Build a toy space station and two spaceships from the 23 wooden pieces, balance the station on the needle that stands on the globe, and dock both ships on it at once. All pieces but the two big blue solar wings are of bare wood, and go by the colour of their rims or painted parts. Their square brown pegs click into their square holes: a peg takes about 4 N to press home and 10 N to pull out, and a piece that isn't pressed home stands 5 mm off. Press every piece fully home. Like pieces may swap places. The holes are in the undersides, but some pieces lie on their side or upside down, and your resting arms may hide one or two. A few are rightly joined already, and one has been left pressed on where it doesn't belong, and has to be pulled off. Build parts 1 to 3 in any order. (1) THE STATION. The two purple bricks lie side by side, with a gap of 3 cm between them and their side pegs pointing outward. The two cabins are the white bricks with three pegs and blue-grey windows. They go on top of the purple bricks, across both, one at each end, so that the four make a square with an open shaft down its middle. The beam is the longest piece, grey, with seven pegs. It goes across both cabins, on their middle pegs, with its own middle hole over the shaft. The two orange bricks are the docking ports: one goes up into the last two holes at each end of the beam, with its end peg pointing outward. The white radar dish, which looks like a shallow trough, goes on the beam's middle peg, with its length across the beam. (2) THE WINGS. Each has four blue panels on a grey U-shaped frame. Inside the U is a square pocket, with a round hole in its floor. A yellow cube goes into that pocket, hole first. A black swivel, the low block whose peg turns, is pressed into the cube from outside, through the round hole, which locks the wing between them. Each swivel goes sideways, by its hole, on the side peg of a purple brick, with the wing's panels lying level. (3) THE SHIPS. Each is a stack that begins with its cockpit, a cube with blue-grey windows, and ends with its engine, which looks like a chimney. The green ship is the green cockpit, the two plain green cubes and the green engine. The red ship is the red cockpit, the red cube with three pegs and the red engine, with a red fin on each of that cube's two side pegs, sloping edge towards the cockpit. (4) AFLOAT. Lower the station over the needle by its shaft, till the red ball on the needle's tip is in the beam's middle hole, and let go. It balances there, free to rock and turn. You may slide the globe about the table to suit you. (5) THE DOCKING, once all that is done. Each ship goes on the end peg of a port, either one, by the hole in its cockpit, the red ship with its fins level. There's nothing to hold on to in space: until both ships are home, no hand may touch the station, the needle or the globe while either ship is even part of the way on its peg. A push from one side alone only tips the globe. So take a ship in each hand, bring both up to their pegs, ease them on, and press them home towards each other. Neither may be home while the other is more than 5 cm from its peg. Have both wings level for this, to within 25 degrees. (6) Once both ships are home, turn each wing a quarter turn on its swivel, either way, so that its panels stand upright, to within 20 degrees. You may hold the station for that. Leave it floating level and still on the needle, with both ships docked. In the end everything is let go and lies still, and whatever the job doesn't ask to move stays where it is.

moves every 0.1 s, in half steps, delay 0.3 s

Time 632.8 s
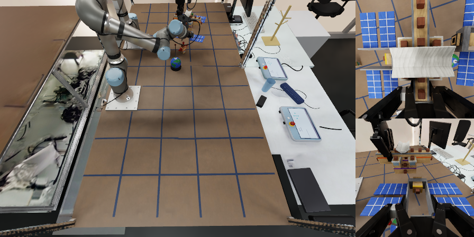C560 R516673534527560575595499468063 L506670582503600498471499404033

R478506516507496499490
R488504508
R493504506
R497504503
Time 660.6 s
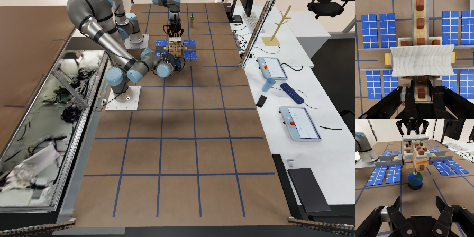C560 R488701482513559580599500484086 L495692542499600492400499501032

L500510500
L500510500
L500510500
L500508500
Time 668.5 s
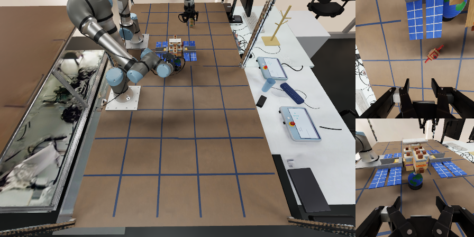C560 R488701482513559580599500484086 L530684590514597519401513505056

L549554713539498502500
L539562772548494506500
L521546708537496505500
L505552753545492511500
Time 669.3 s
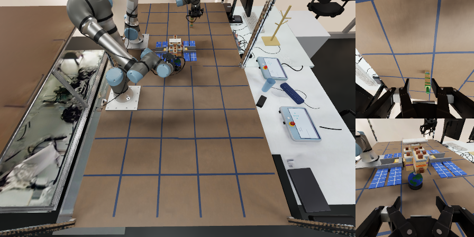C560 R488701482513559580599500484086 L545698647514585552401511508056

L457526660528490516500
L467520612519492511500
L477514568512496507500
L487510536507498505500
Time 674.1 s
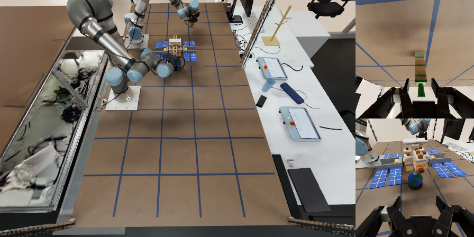C560 R488701482513559580599500484086 L539719688502571571400500503056

L499520508
L497520507
L498518506
L498516506
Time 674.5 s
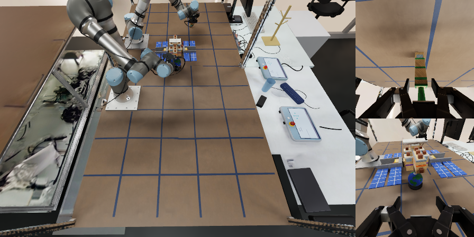C560 R488701482513559580599500484086 L539722690502571571400500503056

L498516506
L498514506
L498514506
L498514504
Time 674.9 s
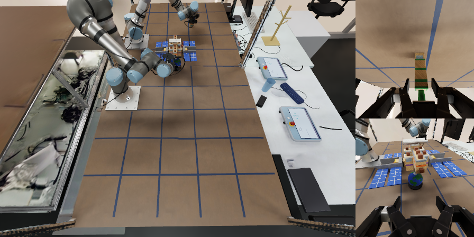C560 R488701482513559580599500484086 L539723691502571571400500503056

L498512504
L497512501
L497510501
L498510504
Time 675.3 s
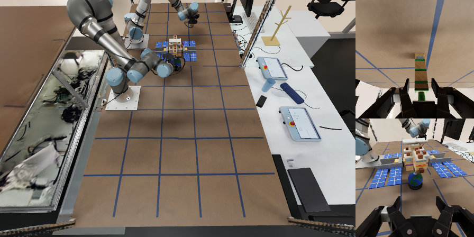C560 R488701482513559580599500484086 L539724691502571571400500503056

L498510504
L498512504
L498512504
L498512504
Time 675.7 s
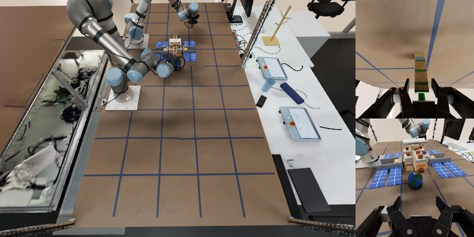C560 R488701482513559580599500484086 L539725692502571571400500503056

L498512504
L499510502
L497508501
L498506499
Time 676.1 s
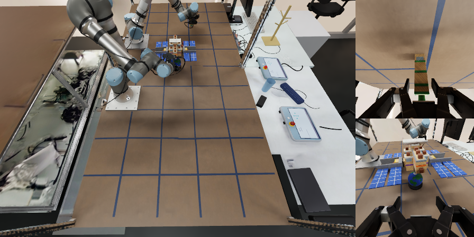C560 R488701482513559580599500484086 L539726692502571571400500503056

L498504499
L498504499
L498504499
L498504499
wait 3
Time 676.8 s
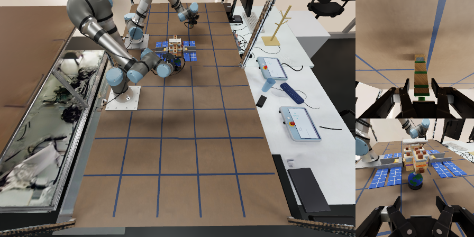C560 R488701482513559580599500484086 L539727693502571571400500503056

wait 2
L500460476
L498422454
L500422454
L499436462
L501460478
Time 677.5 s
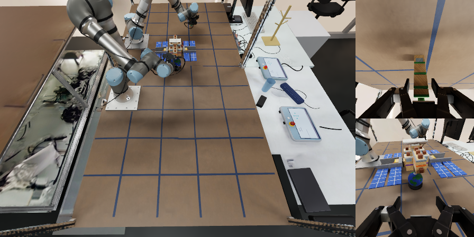C560 R488701482513559580599500484086 L539727692502571571400499503056

L501476487
L502486494
L502490496
L503492499
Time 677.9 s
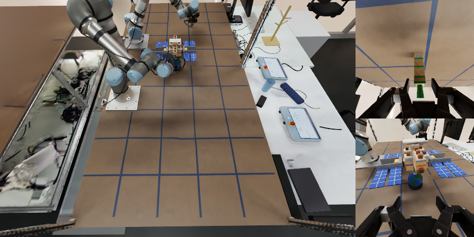C560 R488701482513559580599500484086 L538719687502571570400499503056

L502496501
hold
hold
hold
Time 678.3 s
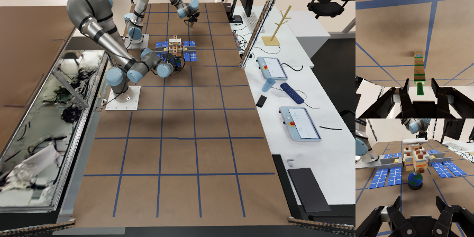C560 R488701482513559580599500484086 L539718687502571571400500503056

hold
L500508504
L500516509
L499516508
L499522513
L499524513
L497524512
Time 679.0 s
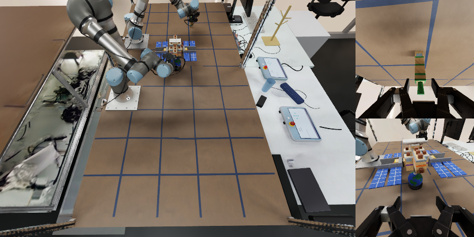C560 R488701482513559580599500484086 L539718687502571571400500503056

L498524510
L498524510
L498522510
L498520510
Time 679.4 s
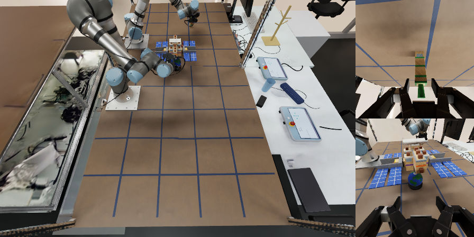C560 R488701482513559580599500484086 L539720689502571571400500503056

L499520508
L497518507
L498518506
L498516506
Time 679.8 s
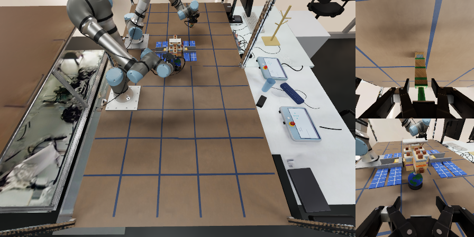C560 R488701482513559580599500484086 L539722690502571571400500503056

L498516506
L498516506
L498514506
L498514506
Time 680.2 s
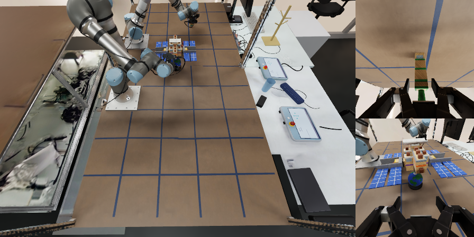C560 R488701482513559580599500484086 L539723691502571571400500503056

L498514504
L497512503
L497512503
L497510503
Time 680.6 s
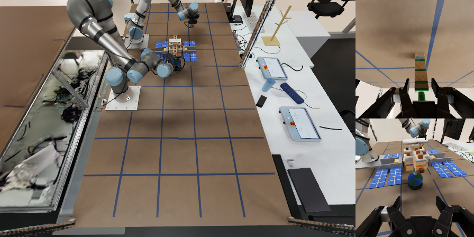C560 R488701482513559580599500484086 L539724692502571571400500503056

L497512503
L497512503
L498512504
L498512504
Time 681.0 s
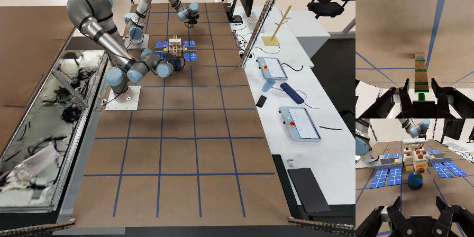C560 R488701482513559580599500484086 L539725692502571571400500503056

L498512504
L499510502
L499508502
L497506501
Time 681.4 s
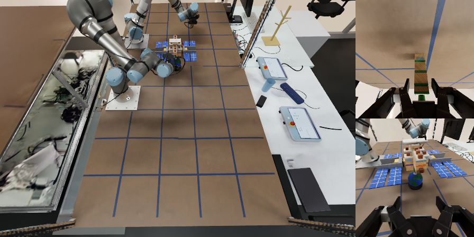C560 R488701482513559580599500484086 L539726692502571571400500503056

L498506499
L498504499
L498504499
L498504499
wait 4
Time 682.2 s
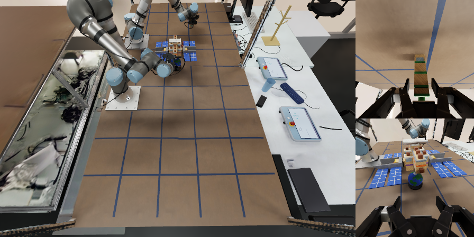C560 R488701482513559580599500484086 L539727693502571571400500503056

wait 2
L500498500500500500460
L500498500500500500460
L500500500500500500460
hold
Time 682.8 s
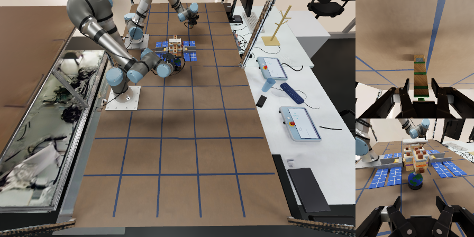C560 R488701482513559580599500484086 L539727693502571571400500503056

L502498501500500500460
L502498501500500500468
L502498501500500500468
L502498501500500500468
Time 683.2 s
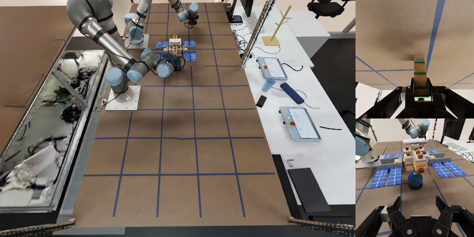C560 R488701482513559580599500484086 L539727693502571571400500503032

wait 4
L500458500
L500416500
L500376500
L500350500
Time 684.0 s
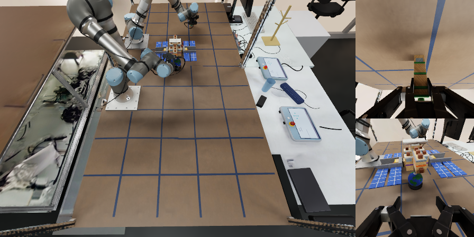C560 R488701482513559580599500484086 L539727693502571571400499503032

L500336500
L498330499
L498326499
L498324499
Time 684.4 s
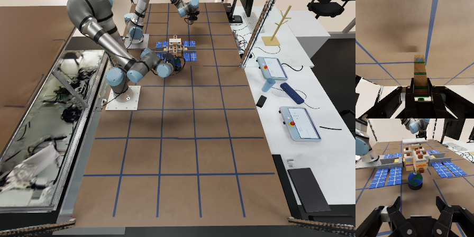C560 R488701482513559580599500484086 L539715693502571571400499503032

L498324499
L498324499
L498366499
L499408497
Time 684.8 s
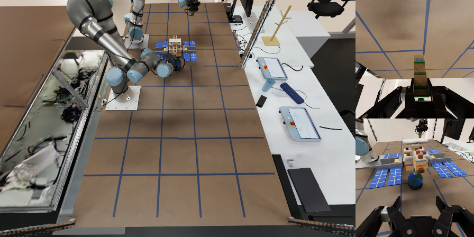C560 R488701482513559580599500484086 L539694693502571571400499503032

L499448497
L499474497
L501488498
L501494498
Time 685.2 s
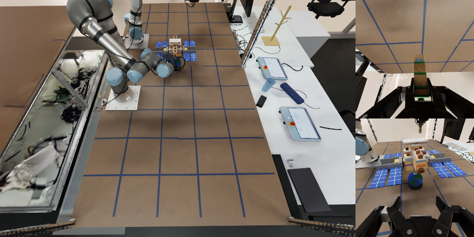C560 R488701482513559580599500484086 L539677693502571571400499503032

hold
hold
hold
hold
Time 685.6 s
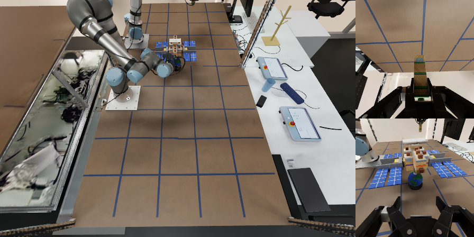C560 R488701482513559580599500484086 L539675693502571571400499503032

hold
R500460500
R500420500
R501380498
R501356498
R500342500
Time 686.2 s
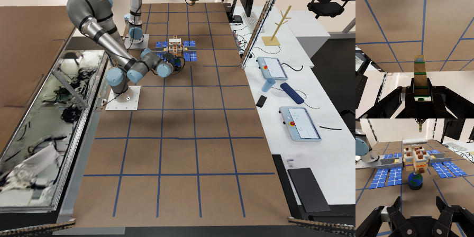C560 R488700482513559580599501484086 L539675693502571571400500503032

R500336500
R497374501501500498471
R497412501501500498471
R497448501500500500471
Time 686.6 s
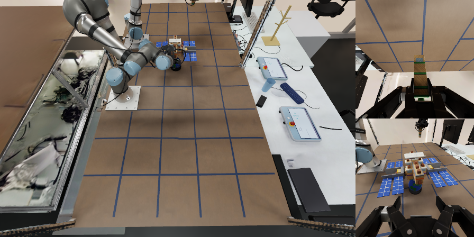C560 R488684482513559580599501484086 L539675693502571571400500503032

R500472500
R500486500500500500480
R500492500498500499495
hold
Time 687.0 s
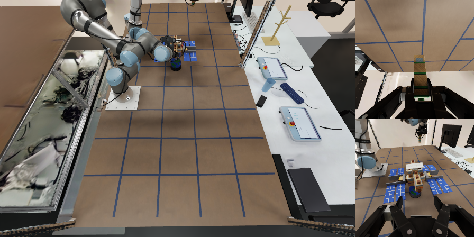C560 R488672482513558580599500484070 L539675693502571571400500503032

hold
hold
hold
hold
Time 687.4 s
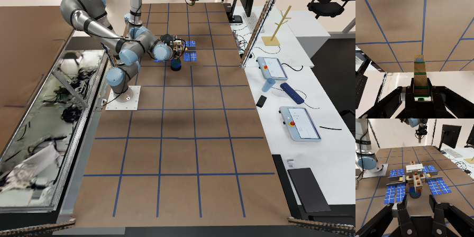C560 R488671482513559580599500484057 L539675693502571571400500503032

R499502506494492504500
R499500513487482510500
R500498520478470516500
R503496528465458520500
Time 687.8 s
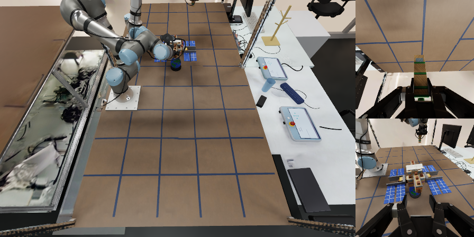C560 R488671482513559580599500484057 L539675693502571571400499503032

R511496535453448523500
R524496545442440523500
R541496555431434518500
R562496573423430512500
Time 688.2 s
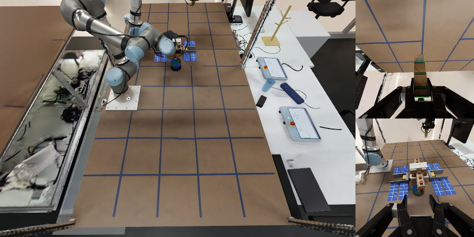C560 R488670484501566575600504495057 L539675693502571571400499503032

R581494594413428504500
R601492623409428493500
R612490658407428479500
R617486697410430467500
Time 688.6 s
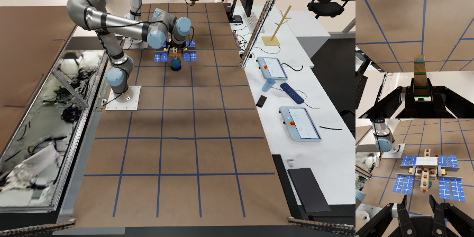C560 R492670490477583551597515519057 L539675693502571571400499503032

R611482736415434454500
R582486693438450462500
R564482718446454455500
R545480738452456451500
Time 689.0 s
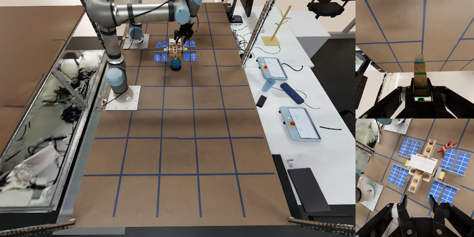C560 R505668507473596508589521541057 L539675693502571571400499503032

R527474765455456443500
R513480715466466453500
R496478721472468453500
R479478713479470454500
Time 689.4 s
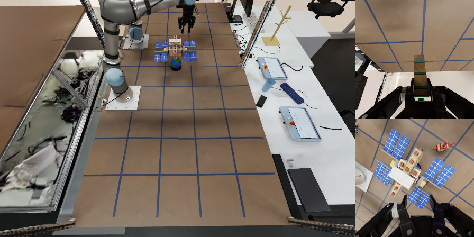C560 R514666533493598479582517554057 L539675693502571571400499503032

R466478708482472455500
R461480686485476459500
R464486643490482467500
R474492595494488480500
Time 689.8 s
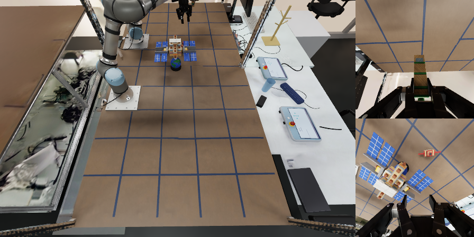C560 R515662560517593467576508564057 L539675693502571571400499503032

R482498556497492488500
R492502529498496495500
R496504514
R499504506
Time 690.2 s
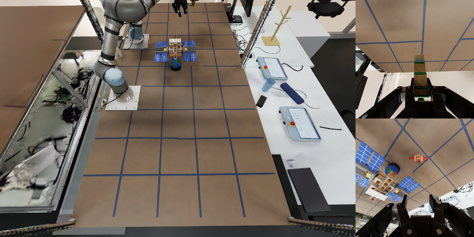C560 R510660579534588465571501570057 L539675693502571571400499503032

R499504502
R500504500
R501504498
hold
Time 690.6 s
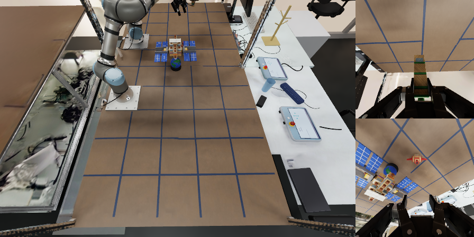C560 R510660581536587465570499571057 L539675693502571571400499503032

hold
R502516501
R508556508
R513614515
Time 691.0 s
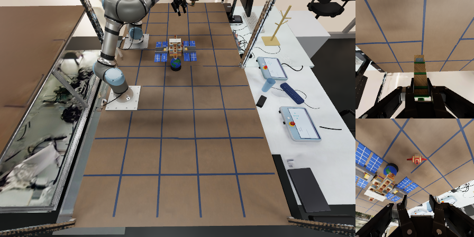C560 R510660582536587465570500571057 L539675693502571571400499503032

R516678518
R513730515
R504762506
R500708500
R491702490
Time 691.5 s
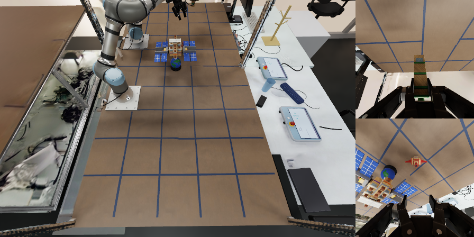C560 R511672583535587465570500571057 L539675693502571571400500503032

R486680483
R486648481
R487606484
R491564490
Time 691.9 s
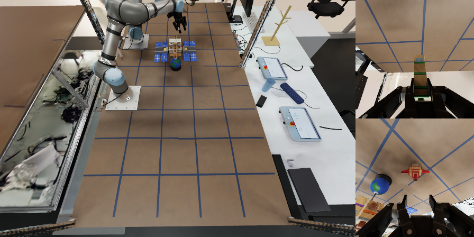C560 R511699583535587465570500571057 L539675693502571571400500503032

R496534494
R497516497
R499508497
R500504500
